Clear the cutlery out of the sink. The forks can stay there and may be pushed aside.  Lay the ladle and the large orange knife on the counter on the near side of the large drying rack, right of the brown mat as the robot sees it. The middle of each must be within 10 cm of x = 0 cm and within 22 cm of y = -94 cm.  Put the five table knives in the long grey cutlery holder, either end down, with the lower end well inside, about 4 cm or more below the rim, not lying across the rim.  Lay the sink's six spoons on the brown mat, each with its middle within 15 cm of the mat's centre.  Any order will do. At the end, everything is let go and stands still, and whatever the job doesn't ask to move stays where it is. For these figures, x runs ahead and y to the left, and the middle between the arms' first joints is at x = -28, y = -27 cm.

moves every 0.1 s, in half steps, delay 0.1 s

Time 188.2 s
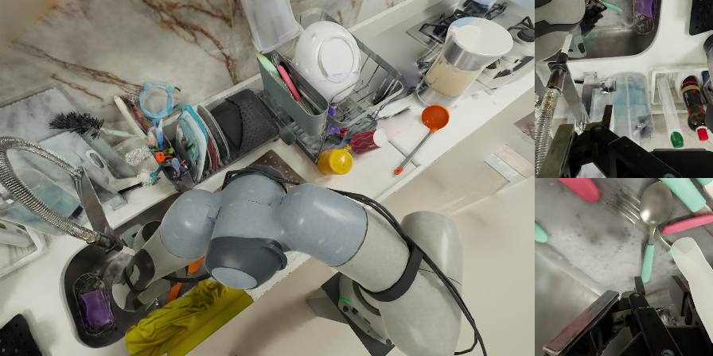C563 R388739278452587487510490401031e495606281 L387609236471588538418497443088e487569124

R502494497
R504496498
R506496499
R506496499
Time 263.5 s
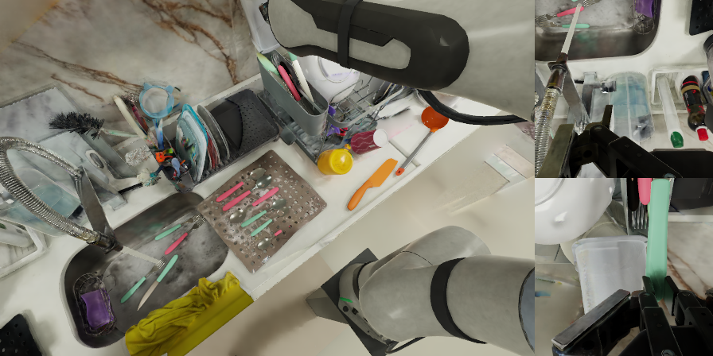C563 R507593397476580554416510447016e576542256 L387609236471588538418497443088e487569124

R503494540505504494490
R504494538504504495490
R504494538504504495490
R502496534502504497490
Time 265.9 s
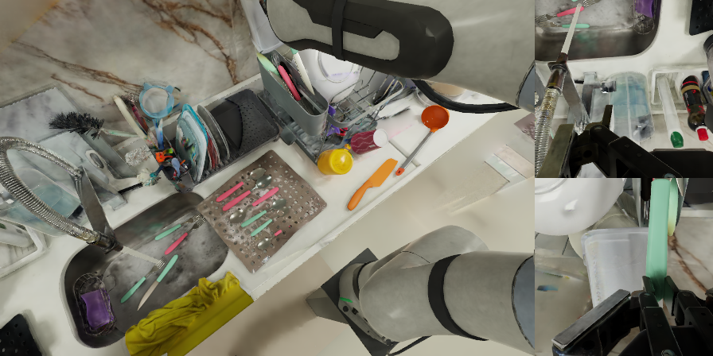C563 R508593402478580556415513449016e574542260 L387609236471588538418497443088e487569124

hold
R502518497
R505536494
R508558489
R511570486
R514578485
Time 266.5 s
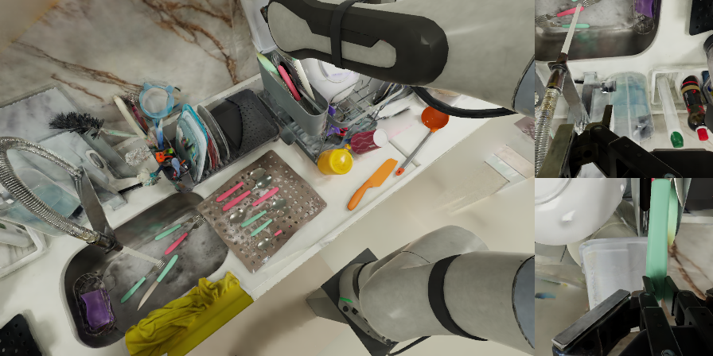C563 R509598401479581555416513448016e574542260 L387609236471588538418497443088e487569124

R516578482
R516574482
R516568485
R515556486
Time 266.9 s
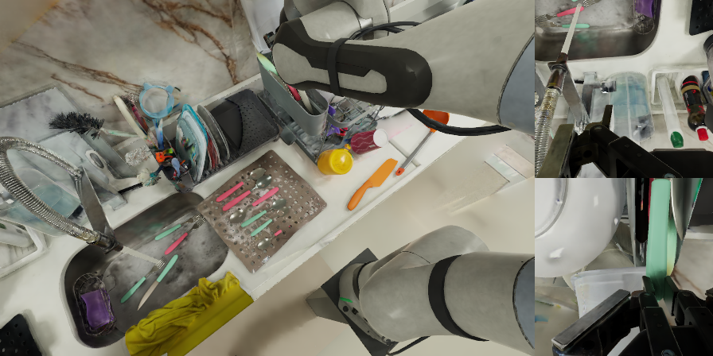C563 R510611399478581555416513448016e575542259 L387609236471588538418497443088e487569124

R517548490
R516538495
R517534498
R514520501
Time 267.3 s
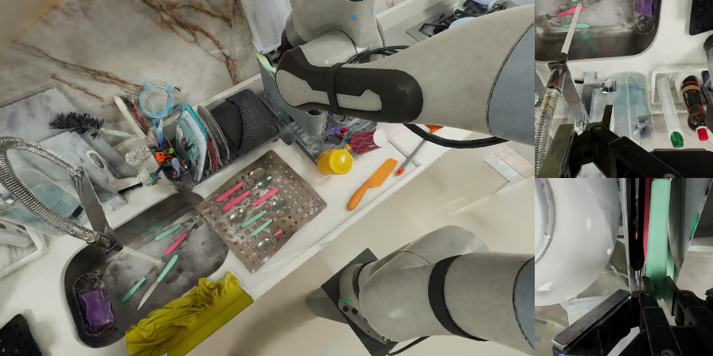C563 R511619396478581555416513447016e575542259 L387609236471588538418497443088e487569124

R512508504
R510500507
R508496509
R508494509
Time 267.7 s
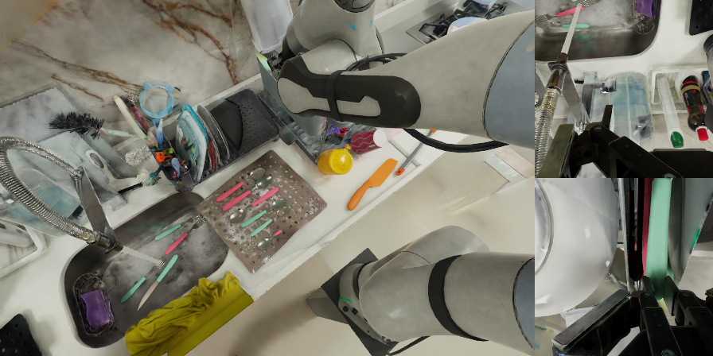C563 R511622395478581555416513447016e575542259 L387609236471588538418497443088e487569124

R508494509
R507496508
R505498504
hold
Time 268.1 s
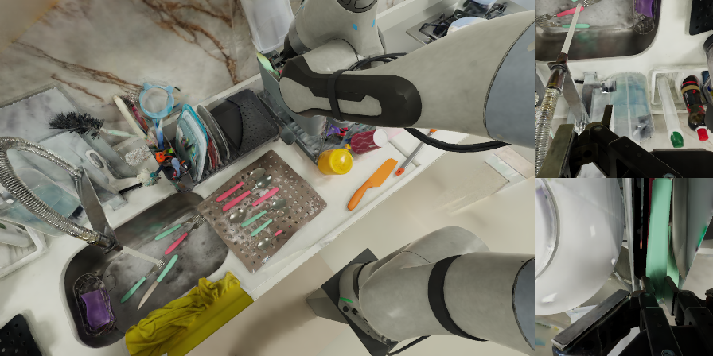C563 R513621396478580556415513448016e575542259 L387609236471588538418497443088e487569124

hold
hold
hold
hold
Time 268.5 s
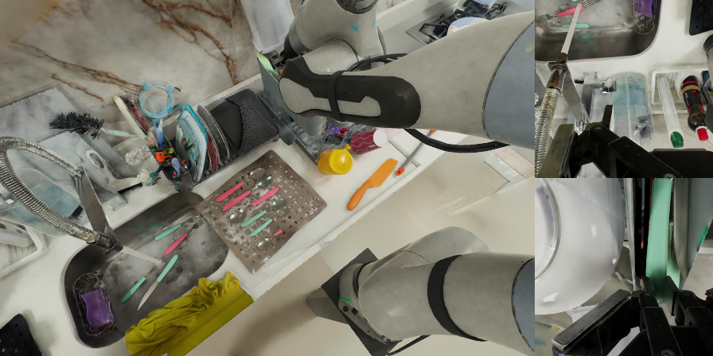C563 R513621396478580556415513448016e574542259 L387609236471588538418497443088e487569124

hold
R500500500500500500514
R500500500500500500511
R500500500500500500511
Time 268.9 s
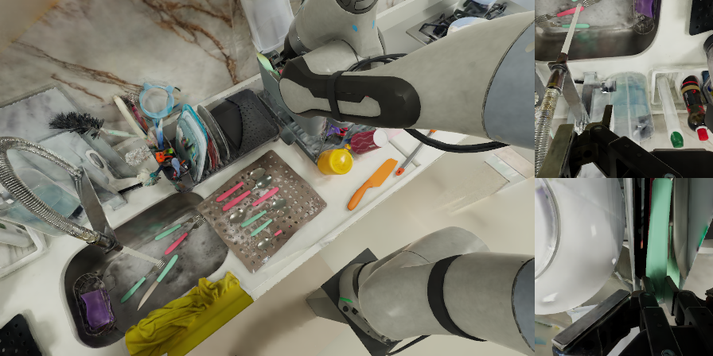C563 R513621396478580556415513448020e574542259 L387609236471588538418497443088e487569124

hold
hold
hold
hold
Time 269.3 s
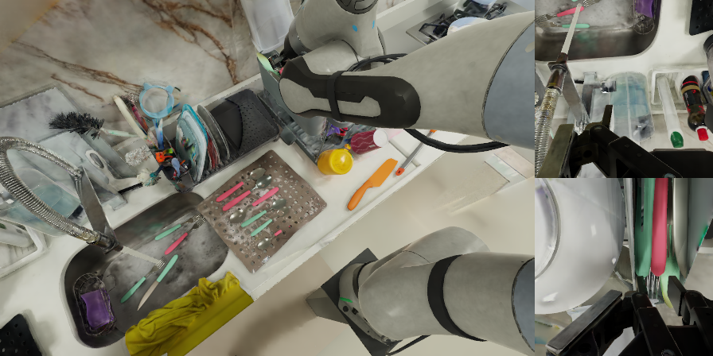C563 R513621396478580556415513449027e574542259 L387609236471588538418497443088e487569124

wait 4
R503480492
R505462486
R502446471497502500500
R500438457494502501500
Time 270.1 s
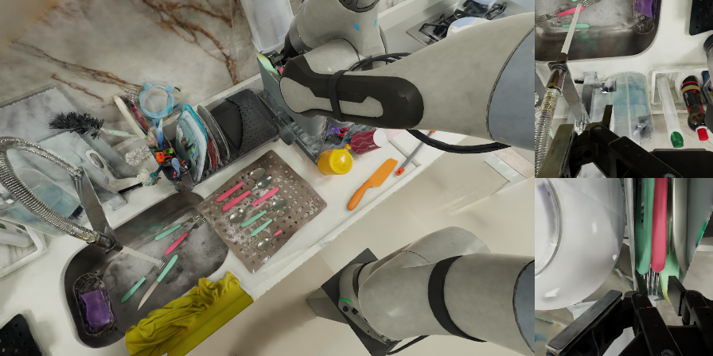C563 R513619396478579557415513449027e575542257 L387609236471588538418497443088e487569124

R477470438485508506500
R455504424477512510500
R425552404468516516500
R403588390460518520500
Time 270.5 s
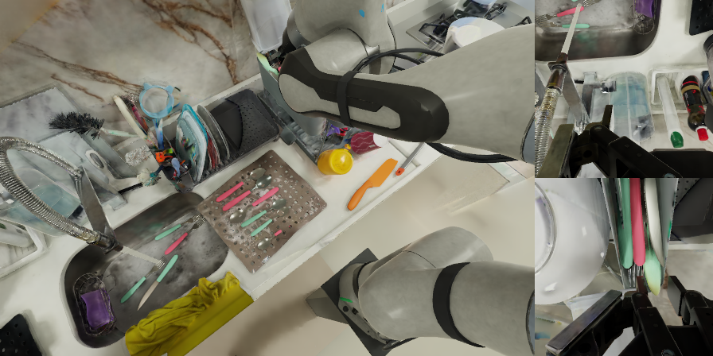C563 R510615387479582553413508452027e578542251 L387609236471588538418497443088e487569124

R390606380456522522500
R388612379453524522500
R387614383453526520500
R384616388451526518500
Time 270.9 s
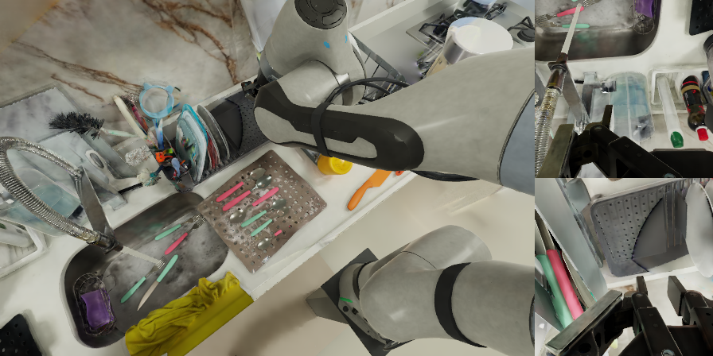C563 R496629369476589540407492463027e576542251 L387609236471588538418497443088e487569124

R381620391452528517500
R380622393452528514500
R379624395453528512500
R377626398454530511500
